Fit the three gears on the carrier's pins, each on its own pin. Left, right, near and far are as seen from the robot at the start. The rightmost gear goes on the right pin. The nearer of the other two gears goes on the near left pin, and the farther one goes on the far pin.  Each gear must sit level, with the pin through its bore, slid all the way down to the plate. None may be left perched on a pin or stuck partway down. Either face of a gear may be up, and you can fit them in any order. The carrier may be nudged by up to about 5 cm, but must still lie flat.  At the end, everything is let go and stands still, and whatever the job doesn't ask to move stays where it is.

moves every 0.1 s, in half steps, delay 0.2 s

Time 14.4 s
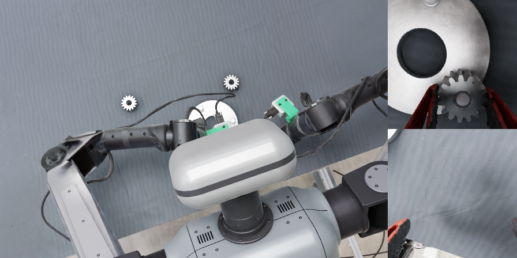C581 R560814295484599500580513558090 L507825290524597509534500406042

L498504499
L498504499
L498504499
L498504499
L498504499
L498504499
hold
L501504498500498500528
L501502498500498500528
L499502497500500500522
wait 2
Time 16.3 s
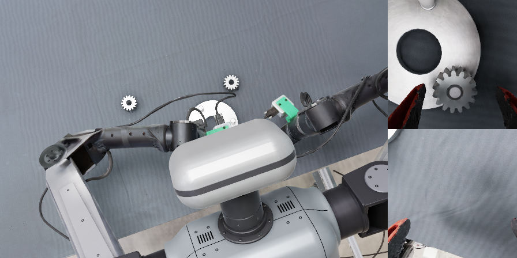C581 R560814295484599500580513558090 L507819289525596507533498406068

L479480518
L494496504
hold
hold
L478504515497486501500
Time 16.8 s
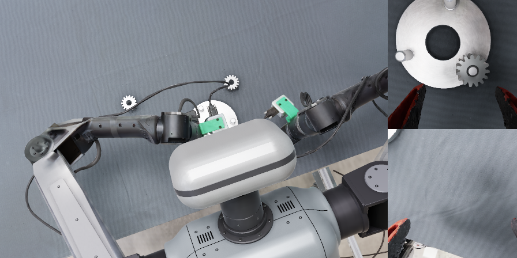C581 R560814295484599500580513558090 L503813293524597509534501406068

L412516556495454502500
L326526599497416503500
L254524618500394506500
L240512598504400506500
L302500561504430506500
L398498523502468505500
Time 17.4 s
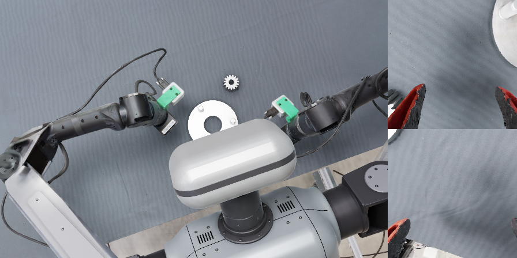C581 R560814295484599500580513558090 L467818312516597520584497445068

L472496507502492501500
hold
hold
hold
hold
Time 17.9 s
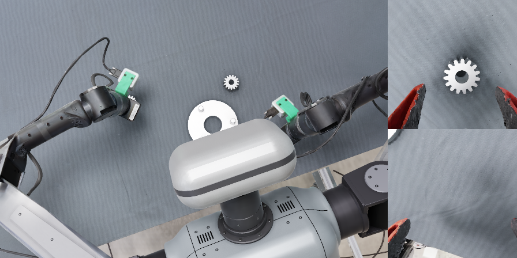C581 R560814295484599500580513558090 L453818315511597523591500458068

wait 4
L502520505
L510558514
L512572513
L516552497
L511522493
L503508497
L501504498
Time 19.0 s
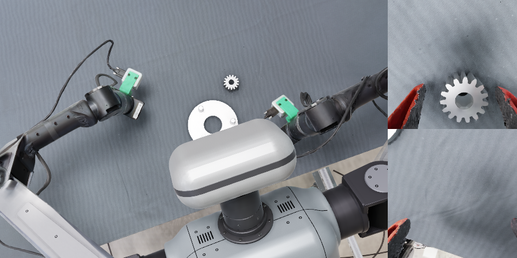C581 R560814295484599500580513558090 L455826318511597523591500458068

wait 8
L500500500500500500460
L500500500500500500460
L500500500500500500460
L500500500500500500460
L500500500500500500460
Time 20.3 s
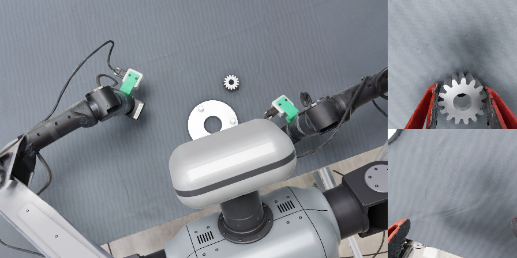C581 R560814295484599500580513558090 L455827318511597523591500458043

L500500500500500500460
L500474500
L500448500
L520430499
L536418506
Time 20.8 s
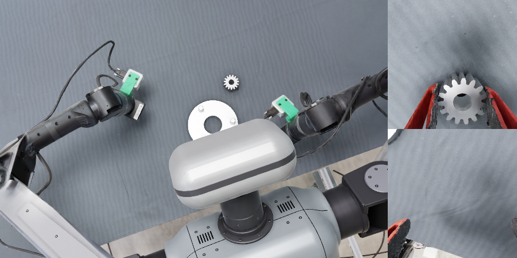C581 R560814295484599500580513558090 L456825316512597521591498458043

L528444506
L514472509
L502490505
L499492504
L499492504
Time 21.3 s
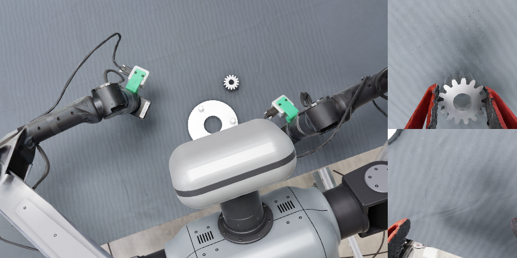C581 R560814295484599500580513558090 L460815316511597522591499458043

L499492504
L499492504
L499494504
hold
hold
hold
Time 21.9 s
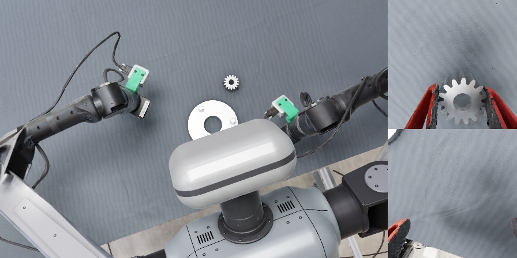C581 R560814295484599500580513558090 L460814317511597523591500458043

hold
L520502499
L568504494497500501490
L631504485
L685500475499510497490
L702494464501512496490
L680490460501510496490
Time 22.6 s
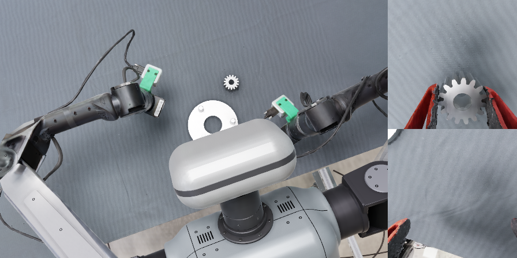C581 R560814295484599500580513558090 L476814315508597523592501462043

L627490467501510496490
L564496482501508496490
L520502492
L501504496
L501504496
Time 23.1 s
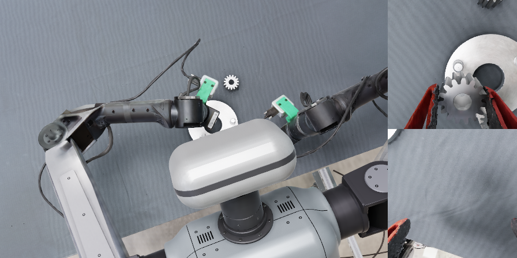C581 R560814295484599500580513558090 L502812310511597523590500457043

L501504496
L501504496
L501504498
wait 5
L502502507
L504502512
L505504515
L506502513
